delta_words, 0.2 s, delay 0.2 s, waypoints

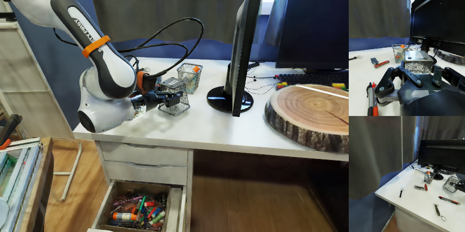R -8 387 716, 66 14 74, 75 -4 -66, 78. Camera 489, -1 57 82, 100 1 0

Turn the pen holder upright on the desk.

R right 5 up 19 near 28 tipnear 18 ccw 11 tipright 32 close 41
